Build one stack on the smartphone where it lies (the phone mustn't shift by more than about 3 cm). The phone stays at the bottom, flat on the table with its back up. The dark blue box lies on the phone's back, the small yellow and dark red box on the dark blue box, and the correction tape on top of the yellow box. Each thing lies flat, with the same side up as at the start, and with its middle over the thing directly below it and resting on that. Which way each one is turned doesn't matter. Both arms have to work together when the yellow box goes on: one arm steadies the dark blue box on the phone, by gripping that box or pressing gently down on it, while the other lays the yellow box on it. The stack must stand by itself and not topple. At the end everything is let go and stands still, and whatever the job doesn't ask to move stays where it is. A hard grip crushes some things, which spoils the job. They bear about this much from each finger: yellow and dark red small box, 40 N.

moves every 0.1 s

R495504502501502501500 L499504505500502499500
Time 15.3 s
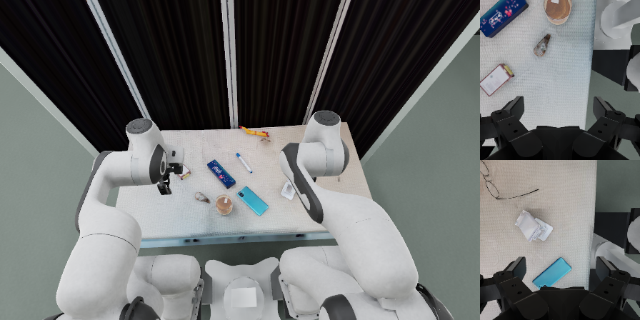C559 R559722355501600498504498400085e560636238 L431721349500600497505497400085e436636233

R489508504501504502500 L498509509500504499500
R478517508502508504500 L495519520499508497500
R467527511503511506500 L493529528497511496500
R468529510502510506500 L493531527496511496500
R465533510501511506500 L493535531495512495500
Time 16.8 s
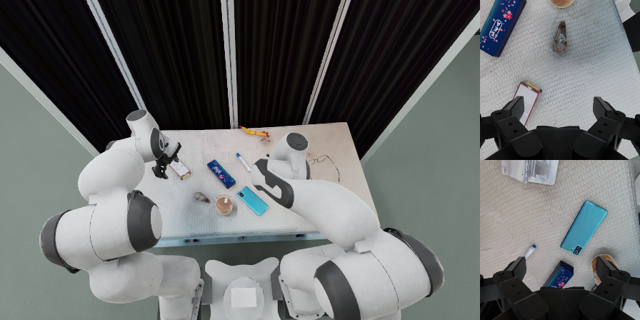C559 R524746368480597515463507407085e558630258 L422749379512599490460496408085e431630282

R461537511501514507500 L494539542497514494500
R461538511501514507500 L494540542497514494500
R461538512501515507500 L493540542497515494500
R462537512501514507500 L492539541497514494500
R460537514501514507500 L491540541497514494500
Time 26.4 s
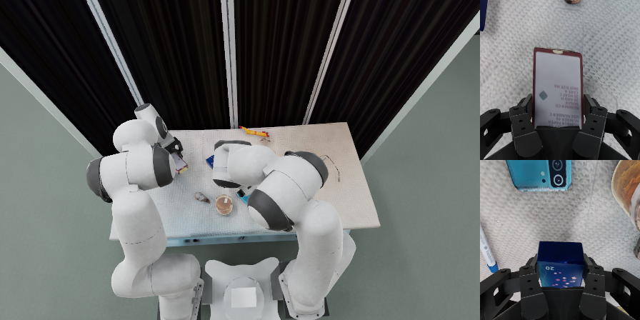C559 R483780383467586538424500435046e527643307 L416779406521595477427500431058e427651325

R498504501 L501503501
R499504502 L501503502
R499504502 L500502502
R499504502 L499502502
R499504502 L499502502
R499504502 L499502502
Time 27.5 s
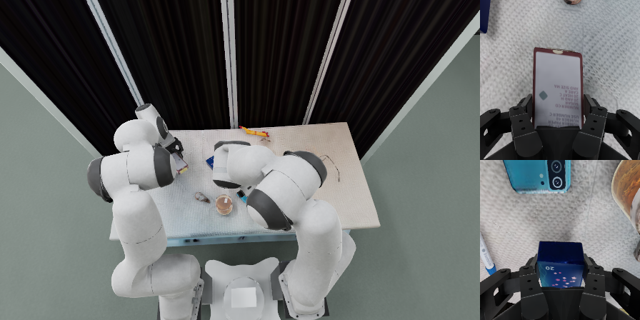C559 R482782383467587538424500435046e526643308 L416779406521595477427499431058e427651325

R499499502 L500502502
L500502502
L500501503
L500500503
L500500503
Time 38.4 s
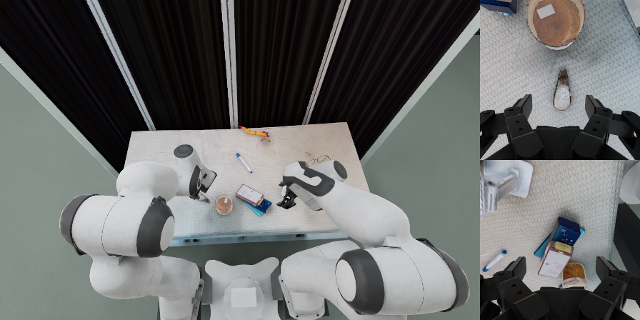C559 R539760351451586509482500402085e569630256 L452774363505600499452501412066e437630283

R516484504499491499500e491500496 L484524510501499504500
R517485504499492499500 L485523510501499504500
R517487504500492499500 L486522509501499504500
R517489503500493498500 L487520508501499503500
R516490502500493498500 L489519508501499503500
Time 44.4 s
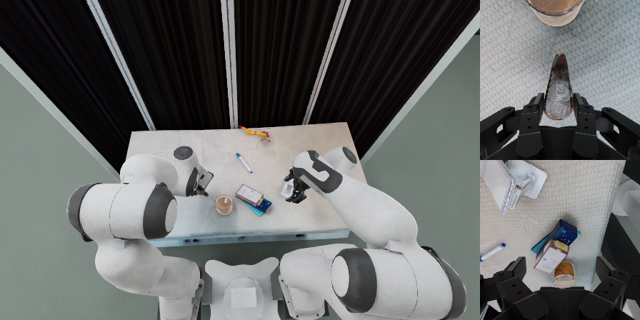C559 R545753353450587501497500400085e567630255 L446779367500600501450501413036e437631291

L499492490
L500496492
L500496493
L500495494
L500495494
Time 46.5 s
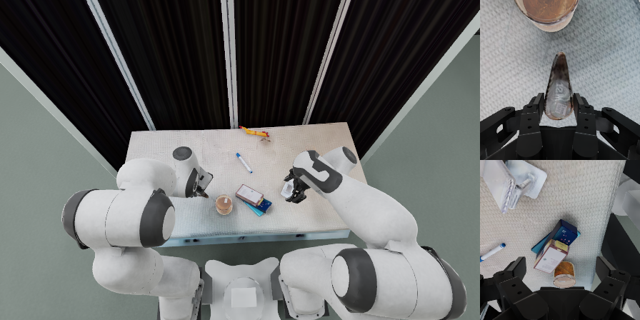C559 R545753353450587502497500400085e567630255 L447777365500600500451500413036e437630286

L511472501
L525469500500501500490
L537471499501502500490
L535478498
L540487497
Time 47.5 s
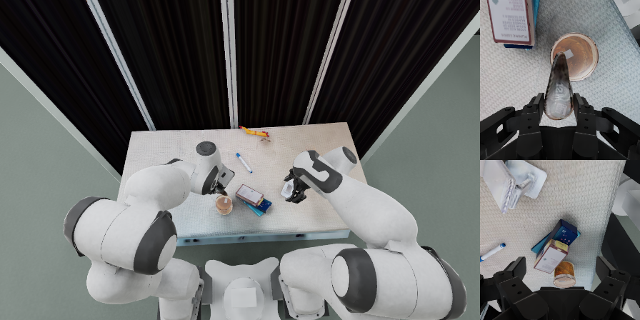C559 R545753353450587502497500400085e567630255 L472766363500600502444501417036e440629278

L551504501
L552506502498501501490
L550507502
L551508503498501501490
L551509503
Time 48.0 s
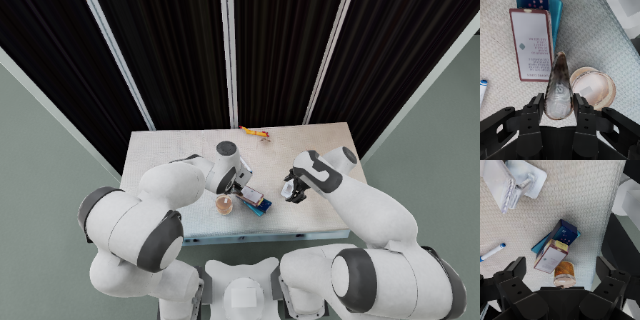C559 R545753353450587502497500400085e567630255 L490765362501600501442502419036e444630282

L547509504499501501490
L544515504
L541521504499501502490
L531528505
L523533507
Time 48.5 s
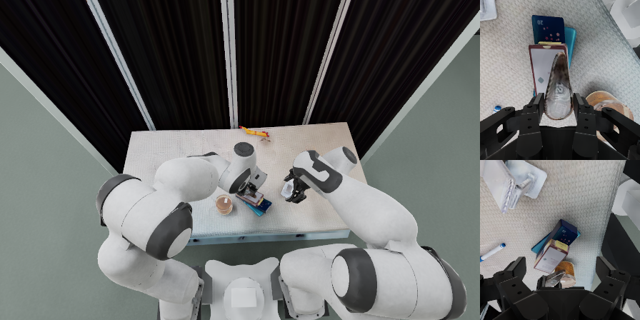C559 R545753353450587502497500400085e567630255 L504769361502600499440500420036e448632289

L514532509
L509528509
L506520509
L505513509503499501490
L504509510503499501490
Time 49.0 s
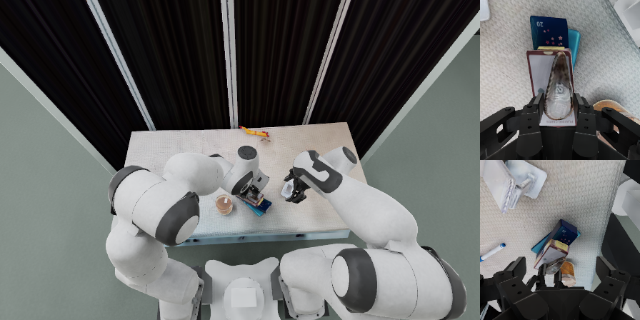C559 R545753353450587502497500400085e567630255 L506776361501600497440499420036e450635296

L504507510503499502490
L503507509503499502490
L503507509503499501490
L503507508
L503508508
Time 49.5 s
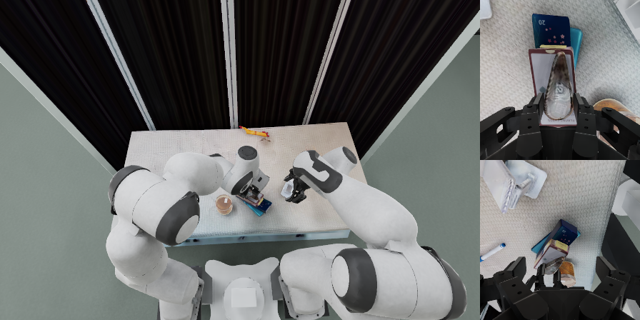C559 R545753353450587502497500400085e567630255 L505776362501600499440500420036e451635296

L503507507502500501522
L504506505501500501522
L504504503500500500522
L502501502500500500513
hold
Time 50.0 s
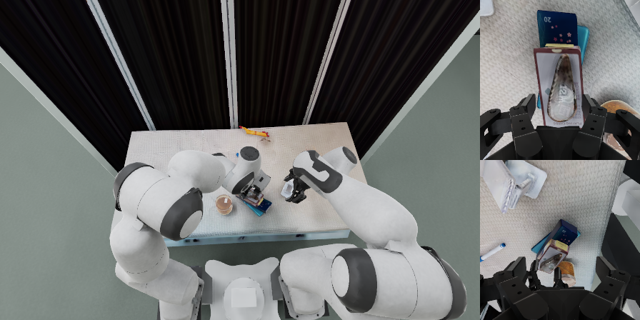C559 R545753353450587502497500400085e567630255 L507778364500600500441500420058e452636299

L499498500
L498498499
L499498499
L499498498
L499498498
L498498499
L498490498500500500527
L498483498500500500527
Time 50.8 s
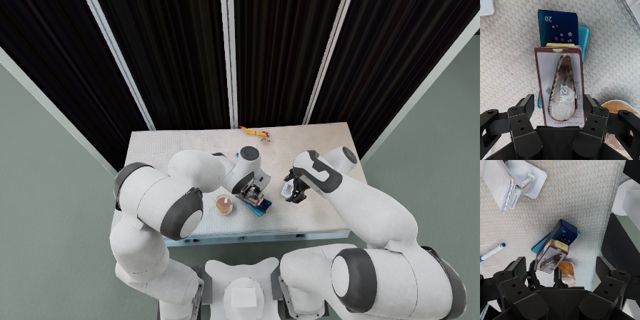C559 R545753353450587502497500400085e567630255 L507778364500600500441500420067e451636298

L498466498500500500524
L498450497500500500512
L498438496
L499431494
L498441492
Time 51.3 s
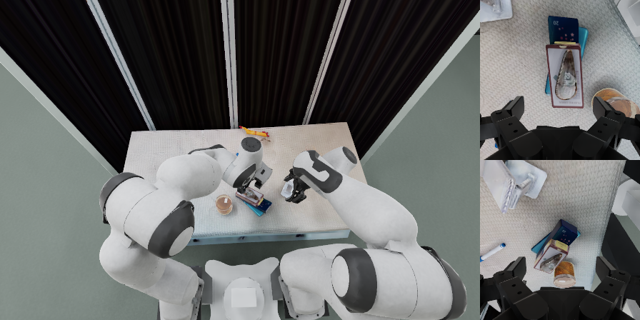C559 R545753353450587502497500400085e567630255 L507762366499600502441501419085e448632289

L498454491
L498473490497501499500
L499488490496501499500
L500497490496502499500
L501500491495502499500
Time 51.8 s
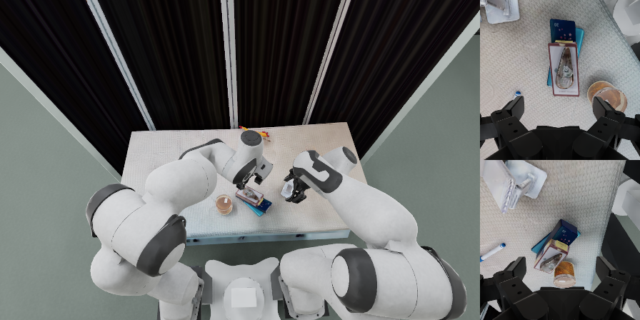C559 R545753353450587502497500400085e567630255 L506753366498600504442502419085e445630281

L501500491496502498500
L501499491496501498500
L501499494497501499500
L499499496
L499498499
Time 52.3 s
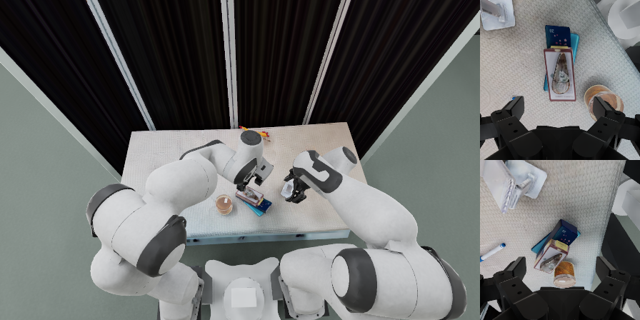C559 R545753353450587502497500400085e567630255 L507753363499600500440500420085e446630281

L499498500
L499497501
L499497501
L500498500
hold
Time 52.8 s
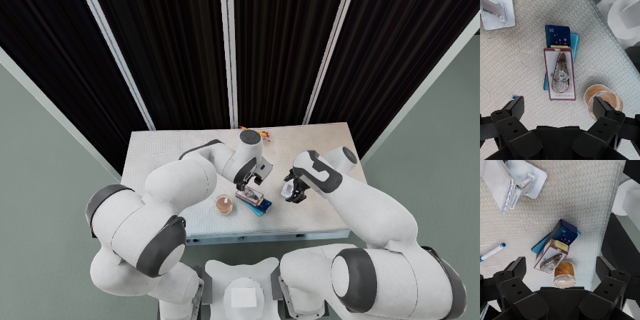C559 R545753353450587502497500400085e567630255 L506752364500600500440500420085e445630281

hold
hold
hold
hold
hold
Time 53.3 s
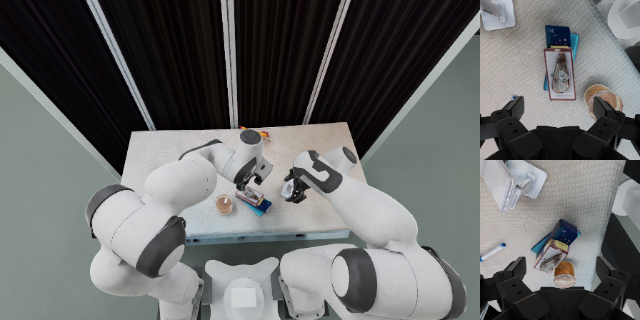C559 R545753353450587502497500400085e567630255 L506752364500600500440500420085e445630281

hold
hold
hold
hold
hold
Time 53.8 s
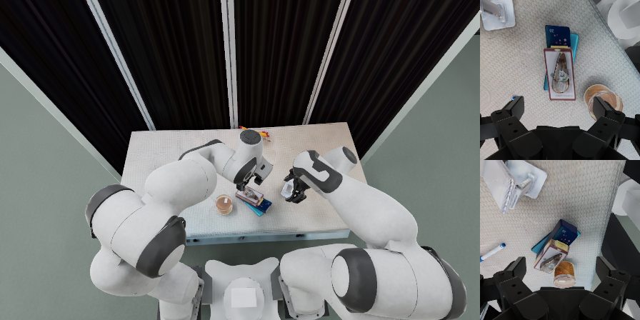C559 R545753353450587502497500400085e567630255 L506752364500600500440500420085e445630281

hold
hold
hold
hold
hold
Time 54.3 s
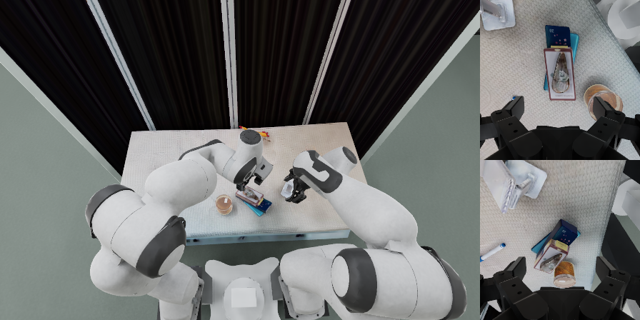C559 R545753353450587502497500400085e567630255 L506752364500600500440500420085e445630281

done
